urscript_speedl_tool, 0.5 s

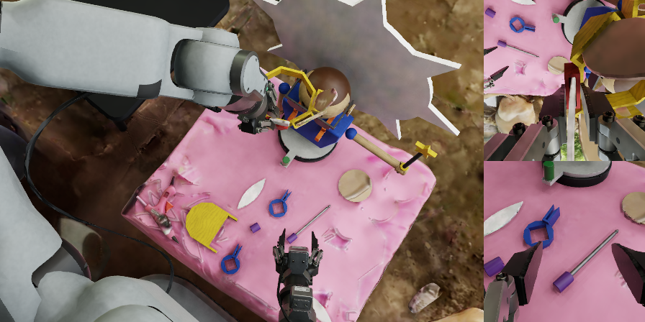R 132 1182 141, 12 60 79, 99 -8 -9, 64. L 61 877 309, 37 93 6, 27 -17 95, 13. Camera 1275, 0 97 26, 100 0 0

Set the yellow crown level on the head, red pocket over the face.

speedl(in_tool([0.000, 0.000, 0.000, 0.00, 0.00, 0.00]), a=5) # right
rq_move(91) # right
speedl(in_tool([-0.045, 0.072, 0.051, 0.14, -0.08, 0.39]), a=5) # left
rq_move(255) # left
